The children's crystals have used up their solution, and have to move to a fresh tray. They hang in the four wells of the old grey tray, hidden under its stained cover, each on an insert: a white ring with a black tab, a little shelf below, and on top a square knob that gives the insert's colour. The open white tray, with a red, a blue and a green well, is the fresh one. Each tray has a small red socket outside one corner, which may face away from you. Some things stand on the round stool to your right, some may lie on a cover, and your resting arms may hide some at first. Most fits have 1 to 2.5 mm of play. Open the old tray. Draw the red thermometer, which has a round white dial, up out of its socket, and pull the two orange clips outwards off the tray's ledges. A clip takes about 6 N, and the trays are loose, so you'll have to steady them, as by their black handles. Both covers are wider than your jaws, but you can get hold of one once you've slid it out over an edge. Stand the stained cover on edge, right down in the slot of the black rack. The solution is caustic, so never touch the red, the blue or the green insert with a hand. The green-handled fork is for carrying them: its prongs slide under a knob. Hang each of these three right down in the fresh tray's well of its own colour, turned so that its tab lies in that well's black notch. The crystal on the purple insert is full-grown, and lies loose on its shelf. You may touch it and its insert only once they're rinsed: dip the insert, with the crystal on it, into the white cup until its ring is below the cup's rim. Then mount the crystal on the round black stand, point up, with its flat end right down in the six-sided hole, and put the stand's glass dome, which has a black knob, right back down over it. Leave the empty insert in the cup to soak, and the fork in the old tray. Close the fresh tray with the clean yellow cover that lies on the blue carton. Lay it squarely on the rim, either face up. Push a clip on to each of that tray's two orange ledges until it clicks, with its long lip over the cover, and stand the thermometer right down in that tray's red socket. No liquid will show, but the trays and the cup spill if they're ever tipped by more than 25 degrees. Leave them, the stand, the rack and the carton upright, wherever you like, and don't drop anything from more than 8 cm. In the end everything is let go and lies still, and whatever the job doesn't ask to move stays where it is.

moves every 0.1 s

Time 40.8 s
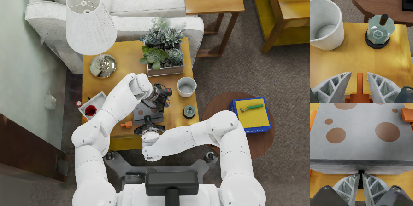C569 R482845352493582557599500511009e554741315 L508838376550587506512500401025e434748306

L500501499500500500475
L500501499500500500475
L500501499500500500488
L500501499500500500493
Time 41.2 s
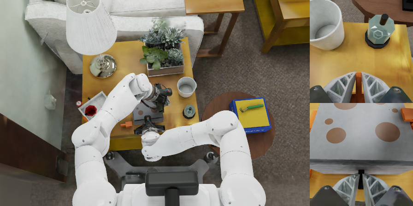C569 R482845352493582557599500511009e554741315 L508838376550587506512500401007e434748306

L500501499500500500493
L500501499500500500494
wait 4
L503501499
L507501500
L511501500
L512500500
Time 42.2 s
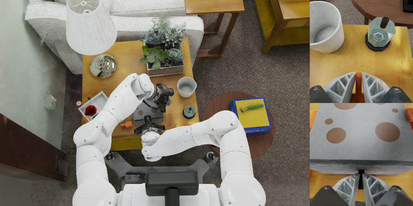C569 R482845352493582557599500511009e554741315 L510838376550586507512500401007e435749306

L508500500
L505499502
L506498503
L508498503
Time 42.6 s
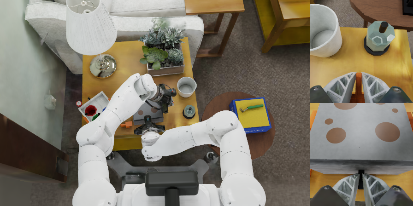C569 R482845352493582557599500511009e554741315 L513839376550586506512500401007e438749307

L508498503
L507498503
L504498503
L501498502
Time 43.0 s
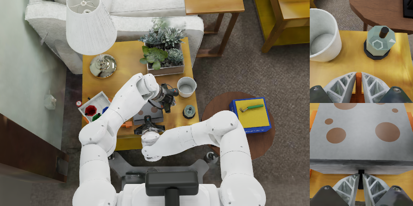C569 R482845352493582557599500511009e554741315 L515839376550586506512500401008e440749308

L499498502
L500498502
L500498502
L500498502
L500498502
L500498502
L500498502
L500499502
L500499501
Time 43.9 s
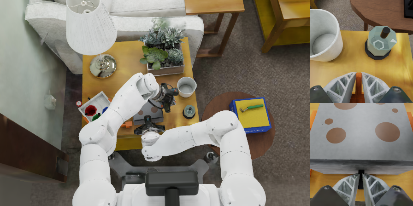C569 R482845352493582557599500511009e554741315 L515838377550587506512500401008e440748308

hold
hold
R501501500499501500518
R501501500499500500518
R500501500500500500514
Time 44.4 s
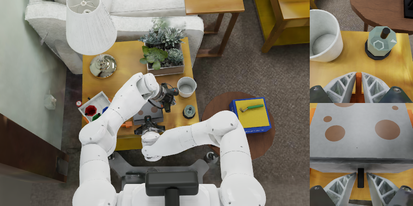C569 R482846351493582557599500511025e554741315 L515838377550587506512500401008e440748308

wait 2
R500499502
R500498502
R500499502
R500499502
R501487494
R501476486
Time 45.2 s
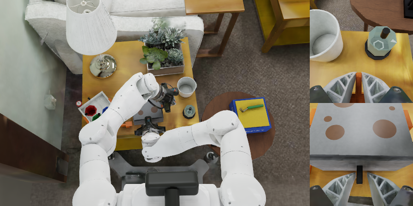C569 R483844349494582557599500511026e555741315 L515838377550587506512500401008e440748308

R504471484
R509471487
R522478494 L500489500
R532485501 L500477500
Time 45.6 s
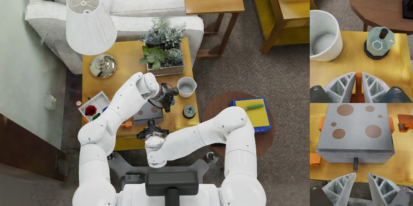C569 R488834343493582557599500512026e562735317 L515836376549587506512500401008e439748308

R538489504 L501472502
R537489504e530478500 L501473500
R537488503e530477499 L501474497
R538487505 L501474495
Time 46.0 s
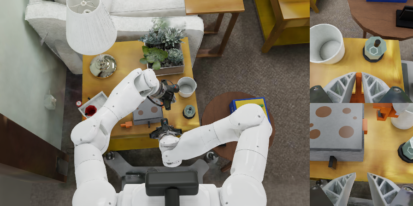C569 R502831343493582556599500512026e574728316 L515826375549587506512500401008e433746308

R537487505 L501481483
R537488504 L501489471
R537488504 L501494462
R524491504 L501497474
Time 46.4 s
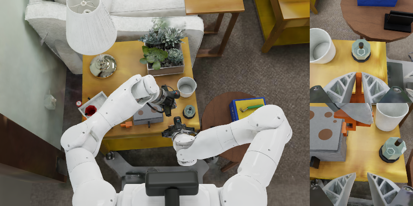C569 R516827344493582557599500511026e586722312 L515821365549587506512500401008e425747303

R524491504 L501499475
R526490502 L500501469
R534489502 L501502461
R525491503 L501502471
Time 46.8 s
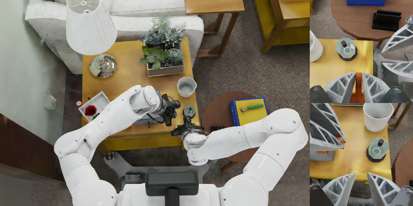C569 R526825344493582557599500512026e595716306 L515820353549587506512500401008e419750298

R527490504 L502501488
R532489502 L501501501
R538487503 L501501505
R524491504 L502514509
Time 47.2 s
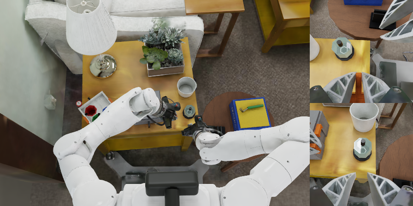C569 R537822343493582556599500512026e604711298 L515822353550587506512500401008e419751297

R509494505 L502527513
R500497502 L500529510
R499498501 L500531504
R499498501 L501534500
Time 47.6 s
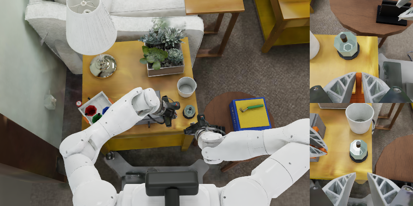C569 R539821344494582557599500511026e605710297 L516832357550586507512501401008e423753298

R499499501 L500535497
R499499501 L500530497
L500523498
L500519498
